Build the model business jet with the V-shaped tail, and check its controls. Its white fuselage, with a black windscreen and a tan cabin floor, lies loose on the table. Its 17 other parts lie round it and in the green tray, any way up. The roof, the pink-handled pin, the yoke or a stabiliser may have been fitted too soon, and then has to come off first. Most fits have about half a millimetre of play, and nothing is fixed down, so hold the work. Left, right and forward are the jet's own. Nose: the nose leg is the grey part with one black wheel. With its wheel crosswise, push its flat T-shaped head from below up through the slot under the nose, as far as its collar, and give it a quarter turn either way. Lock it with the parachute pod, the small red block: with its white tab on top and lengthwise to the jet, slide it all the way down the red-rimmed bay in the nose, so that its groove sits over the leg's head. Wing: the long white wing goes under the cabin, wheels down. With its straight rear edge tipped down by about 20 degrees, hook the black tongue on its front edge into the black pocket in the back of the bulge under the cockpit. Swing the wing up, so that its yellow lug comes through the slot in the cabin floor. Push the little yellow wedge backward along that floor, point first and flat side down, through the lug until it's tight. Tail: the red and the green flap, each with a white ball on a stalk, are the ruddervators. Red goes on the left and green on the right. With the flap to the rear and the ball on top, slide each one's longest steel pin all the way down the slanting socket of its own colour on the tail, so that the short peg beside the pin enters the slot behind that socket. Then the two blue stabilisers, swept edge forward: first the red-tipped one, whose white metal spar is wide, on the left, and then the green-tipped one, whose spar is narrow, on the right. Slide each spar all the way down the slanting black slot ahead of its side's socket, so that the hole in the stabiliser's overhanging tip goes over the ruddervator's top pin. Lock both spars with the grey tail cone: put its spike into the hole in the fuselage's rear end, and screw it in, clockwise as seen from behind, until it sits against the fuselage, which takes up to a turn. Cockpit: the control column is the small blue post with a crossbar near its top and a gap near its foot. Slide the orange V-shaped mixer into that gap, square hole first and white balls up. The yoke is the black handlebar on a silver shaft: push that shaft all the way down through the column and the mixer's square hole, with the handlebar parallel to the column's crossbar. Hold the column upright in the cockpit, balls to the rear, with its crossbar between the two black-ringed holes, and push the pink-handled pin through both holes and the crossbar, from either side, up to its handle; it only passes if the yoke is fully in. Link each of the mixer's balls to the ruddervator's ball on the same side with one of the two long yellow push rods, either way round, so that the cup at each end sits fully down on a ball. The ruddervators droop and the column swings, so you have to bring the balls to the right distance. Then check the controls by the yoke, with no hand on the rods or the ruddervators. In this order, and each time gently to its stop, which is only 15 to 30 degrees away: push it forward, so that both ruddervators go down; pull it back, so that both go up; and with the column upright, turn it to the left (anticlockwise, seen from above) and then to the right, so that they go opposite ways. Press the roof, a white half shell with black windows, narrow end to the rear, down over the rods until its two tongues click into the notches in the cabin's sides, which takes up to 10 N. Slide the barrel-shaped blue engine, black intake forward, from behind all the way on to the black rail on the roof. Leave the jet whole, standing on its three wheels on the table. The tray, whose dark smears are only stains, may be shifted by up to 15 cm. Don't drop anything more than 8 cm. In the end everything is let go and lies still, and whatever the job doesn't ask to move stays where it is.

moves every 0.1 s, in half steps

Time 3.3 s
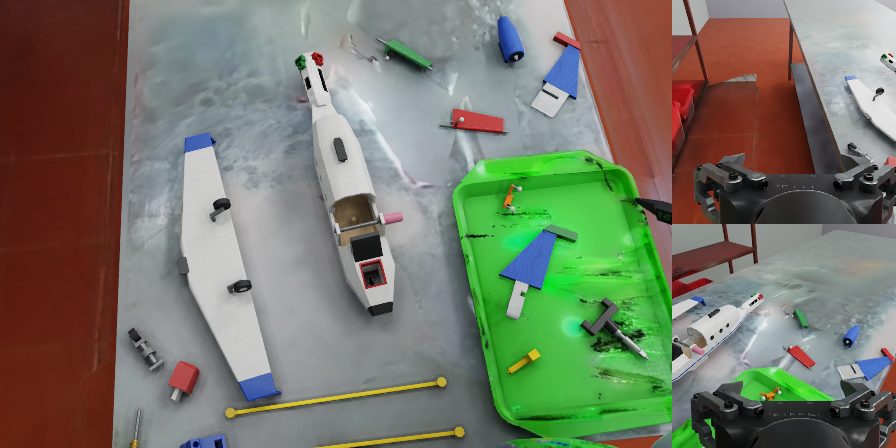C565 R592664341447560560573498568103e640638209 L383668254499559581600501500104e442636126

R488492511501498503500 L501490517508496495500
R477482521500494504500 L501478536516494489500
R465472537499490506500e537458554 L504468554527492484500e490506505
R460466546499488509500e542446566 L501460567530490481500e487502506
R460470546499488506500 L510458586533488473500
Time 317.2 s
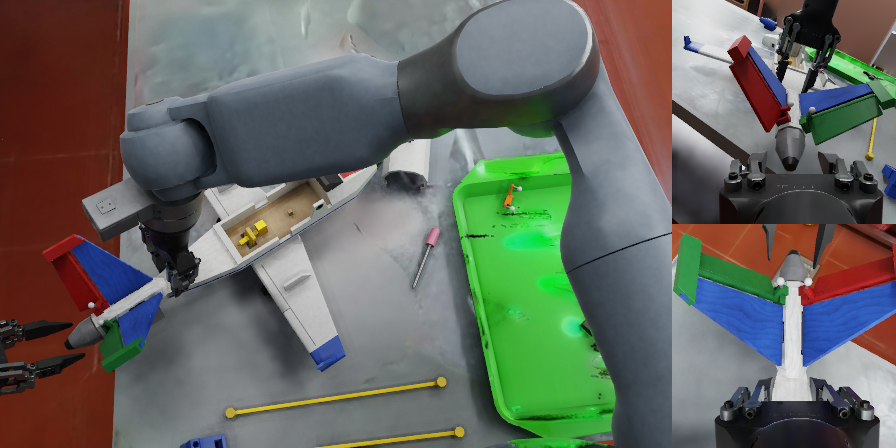C565 R437706317480597487440499580039e538603329 L410707298580547537554470421057e381610212

hold
hold
hold
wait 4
L508498505499502502491
L518498513499502502491
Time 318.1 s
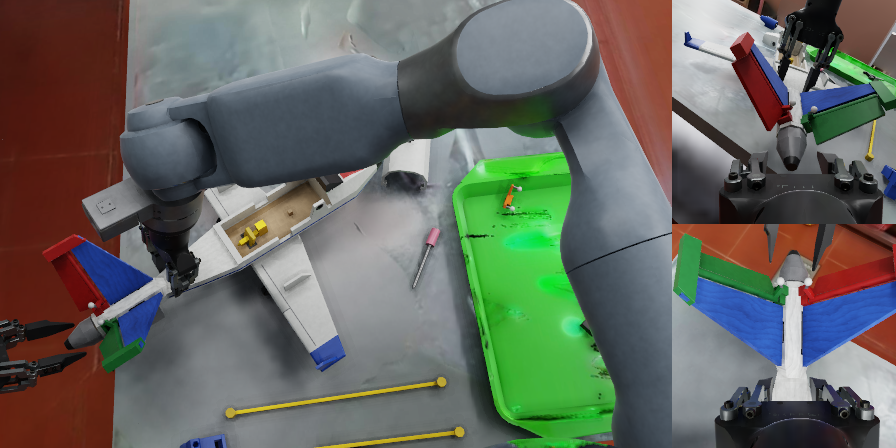C565 R437706317480597487440499580039e538603329 L411707299580548536554469422053e381610213

L520498517502502501490
L516498512500502500495
L508498505500500500495
L503500502
hold
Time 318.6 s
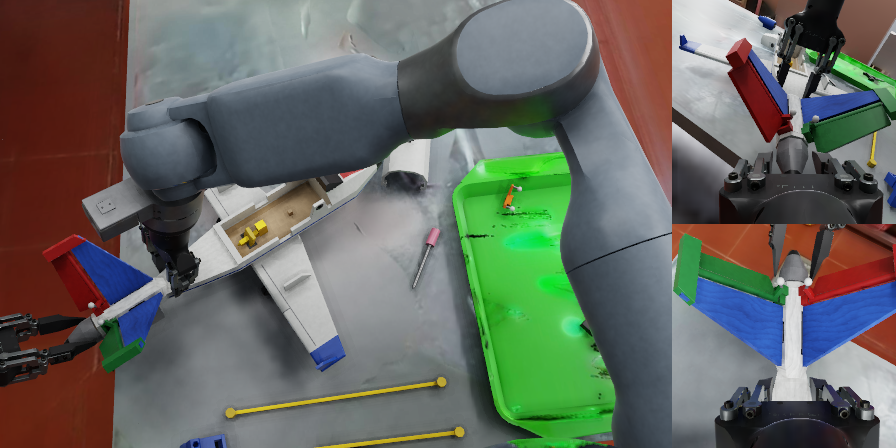C565 R437706317480597487440499580039e538603329 L413707301580548535553469421044e381610214

hold
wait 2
L500500500500500500495
L500500500500500500495
hold
hold
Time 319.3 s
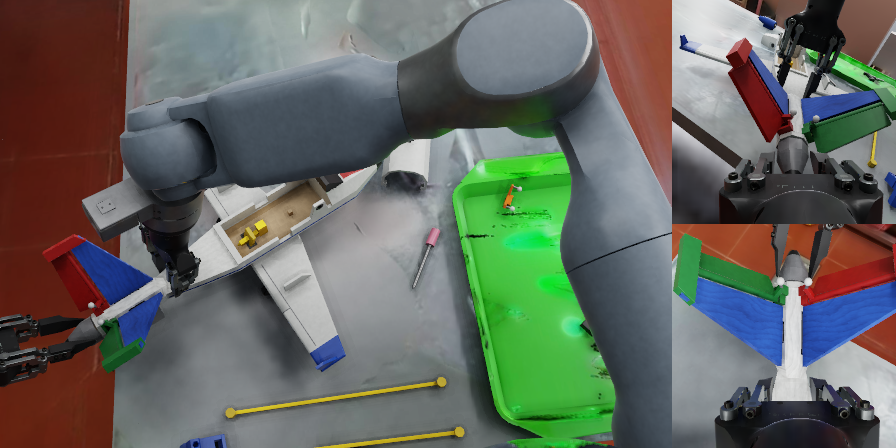C565 R437706317480597487440499580039e538603329 L413707301580548535553469421039e381610214

hold
hold
L500500500500500500461
L500500500500500500461
L500500500500500500466
L500500500500500500466
L500500500500500500466
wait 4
L500500500514500508490
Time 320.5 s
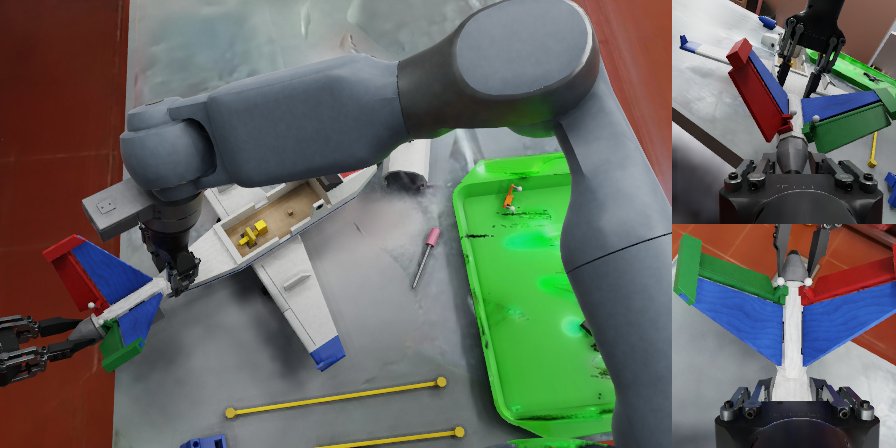C565 R437706317480597487440499580039e538603329 L413707301580548536554471421035e381610213

L500500500526500519490
L502498501536500525490
L503496502543500529490
L503496502545498530490
L503496502548498530490
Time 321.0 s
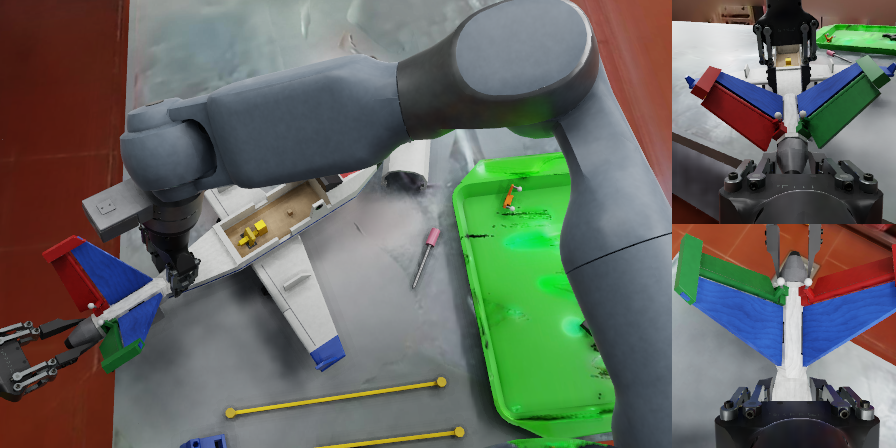C565 R437707317480597487440499580039e538603329 L413708302567551554555515418035e382609196

L503496502548498530490
L503496502545498530490
L505496503545500530490
L503496502546500528490
L503496502546498528490
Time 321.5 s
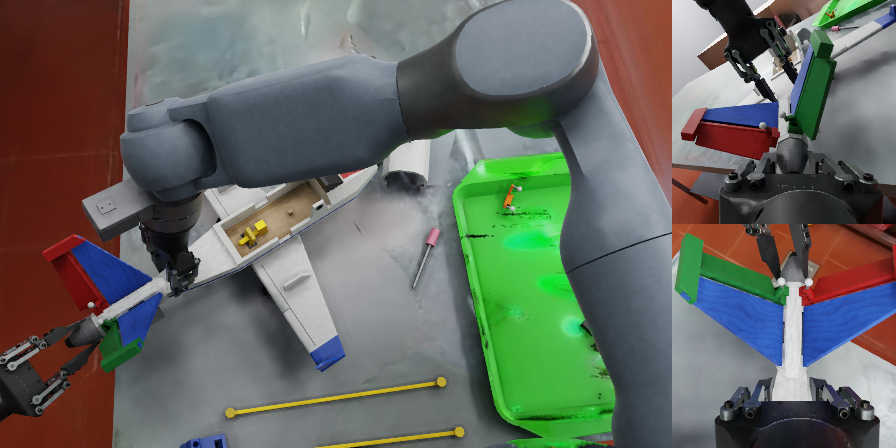C565 R437707317480597487440498580039e538603329 L412707303554541574543562435035e384613183

L503496502546498528490
L503496502546500528490
L502496504545500530490
L501498503538500526490
L501498503532500520490
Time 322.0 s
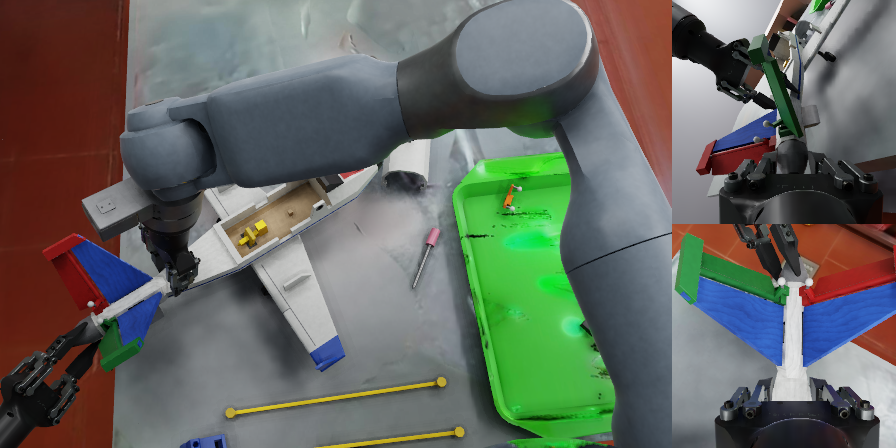C565 R437706318480597487440498580039e538603329 L413707303545522586523591465034e384615185

L500498504524498515490
L500498504517498511490
L500498504508500505490
L500498504
L500498504
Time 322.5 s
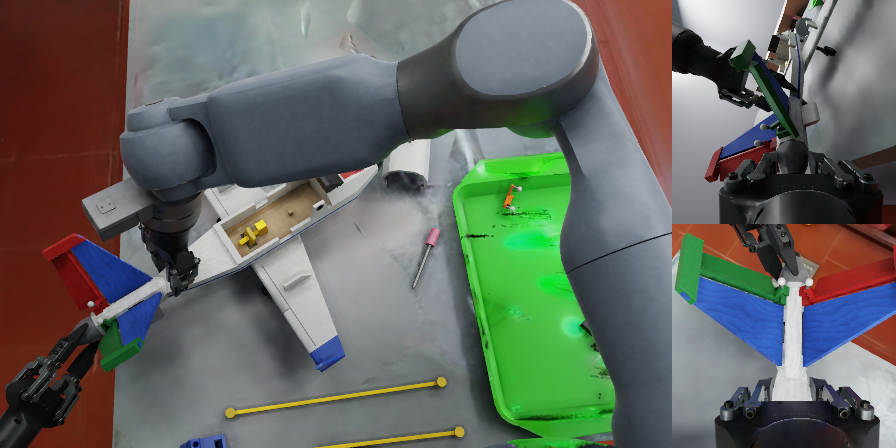C565 R437706318480597487440498580039e538603329 L413706303544516588517595474034e383616188

L500498504
L500498504
L500498504
L500498504
L500498504
L500498504
L500498504
L501498503
L501498503
L500498504
L499498502500500500514
L500498500500500500510
L500498500500500500512
L500498500500500500505
hold
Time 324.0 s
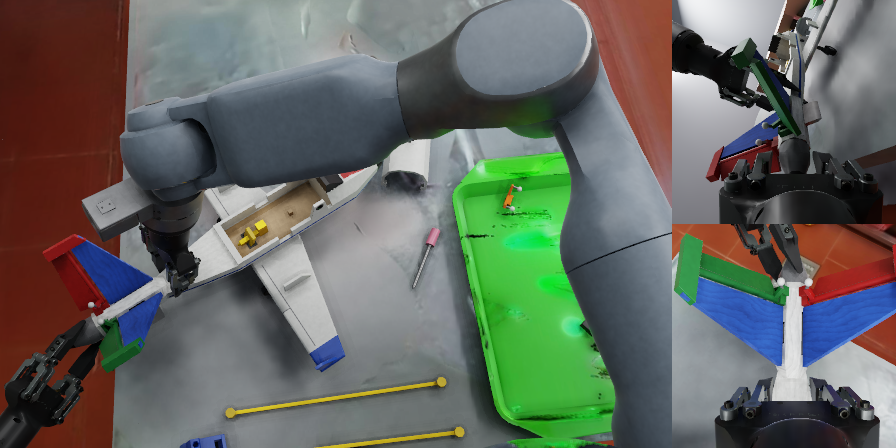C565 R437706317480597487440499580039e538603329 L412706303544516588517595474045e383616188

hold
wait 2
L488500493500500500510
L475500484500500500510
L473502486482496491509
L484504492463492480500
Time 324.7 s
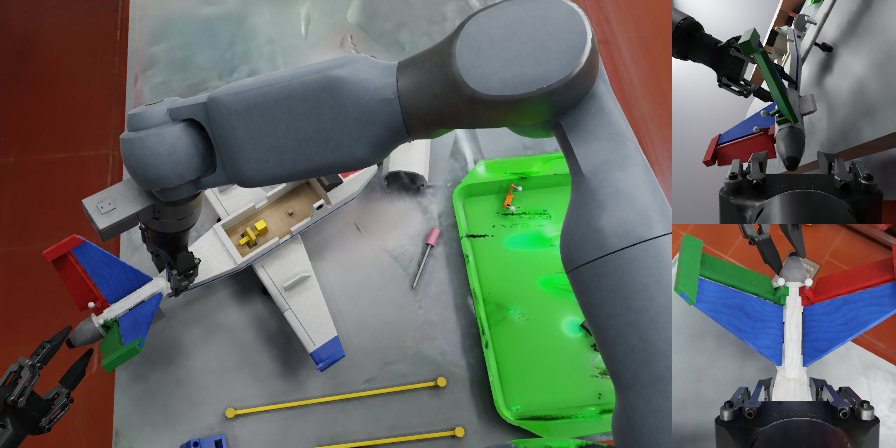C565 R437706317480597487440499580039e538603329 L408708301543523587523591465056e384615183

L497490501454492472500
L505488503450494471500
L507486504446494469500
L507488504442494469500
L505488503442496469500
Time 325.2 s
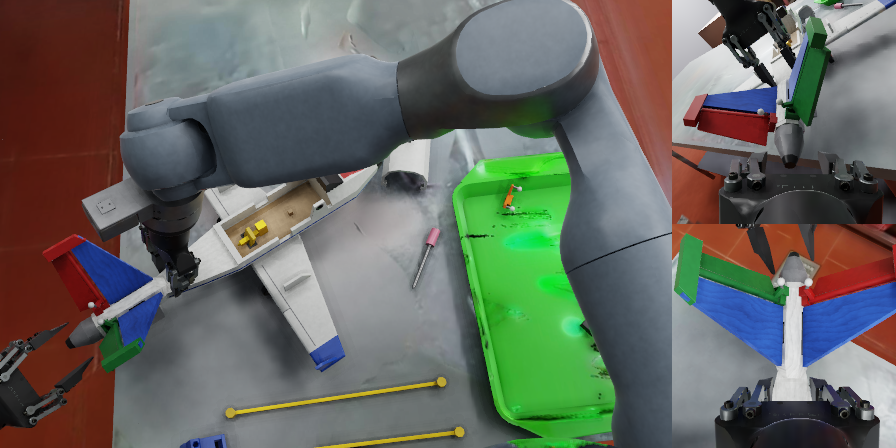C565 R437706317480597487440499580039e538603329 L409708299548551572547554430057e387615175

L502490504443496470500
L495496504444496472500
L492498505444498472500
L490500505446500469500
L488502504447500467500
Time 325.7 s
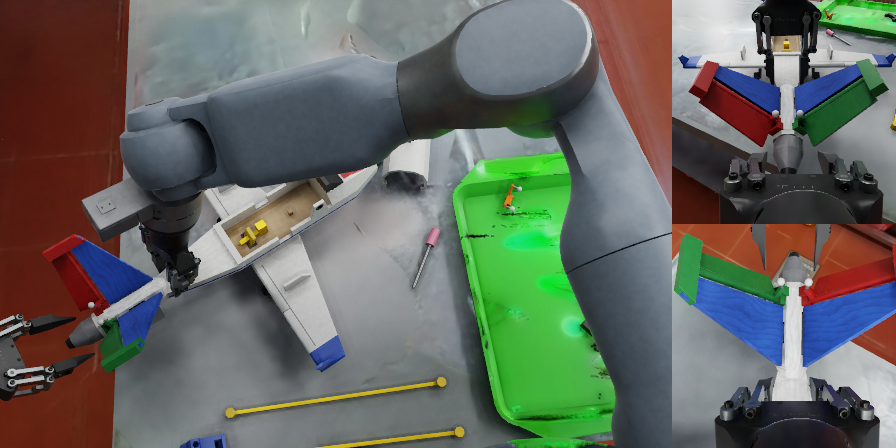C565 R437706317480597487440499580039e538603329 L412706299565563541555498416057e382610193

L484508499453498473500
L484512499463498480500e497488592
L487512499475498487500e500492564
L488512497483498494500
L492506497492498497500
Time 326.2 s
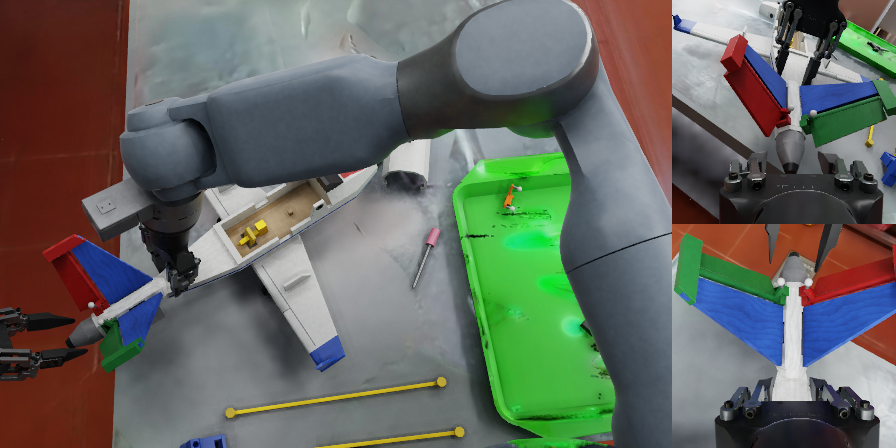C565 R437706317480597487440499580039e538603329 L410707299574561526553470421057e381608211

L497506498
L499504497
L499504497
L499504497
L499504497
L499504497
L499504497
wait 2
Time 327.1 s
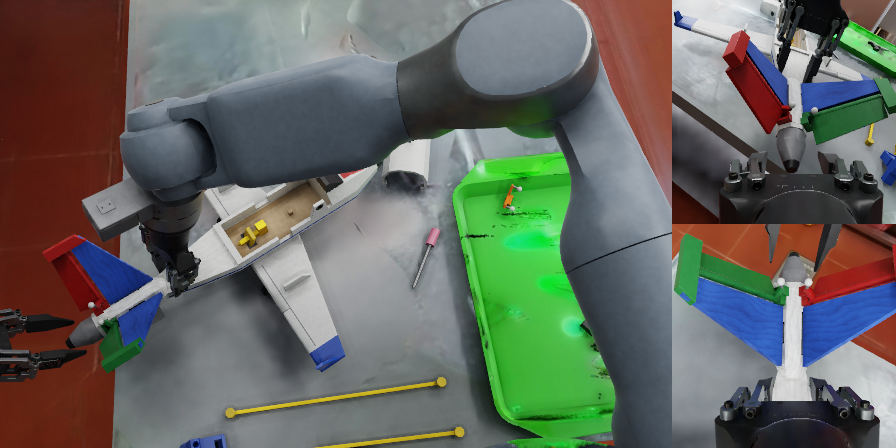C565 R437706317480597487440499580039e538603329 L410707299574562526553469421057e381608211

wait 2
L507500507500500500491
L516500512501500498491
L519500514501500498491
L517502511500502500495
L509500508500502500495
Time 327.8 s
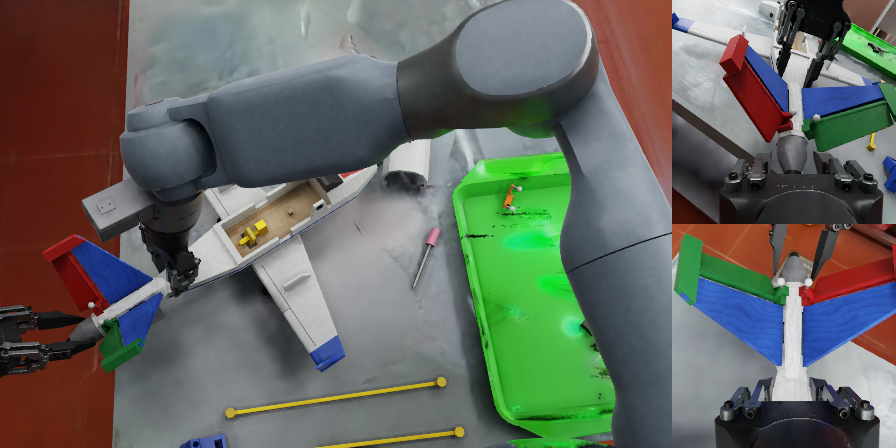C565 R437706317480597487440499580039e538603329 L413707301575561526552469421046e381608213

L504498505
hold
hold
hold
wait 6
L500500500500500500460
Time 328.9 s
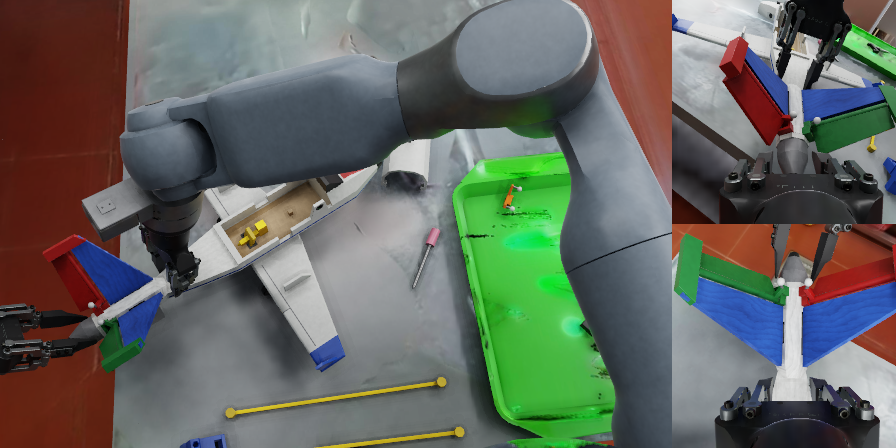C565 R437706317480597487440499580039e538603329 L413707301575561526552469421039e381608213

L500500500500500500460
L500500500500500500467
L500500500500500500467
L500500500500500500467
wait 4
L502500501515498509490
L503500502530498521490
L505500503536500525490
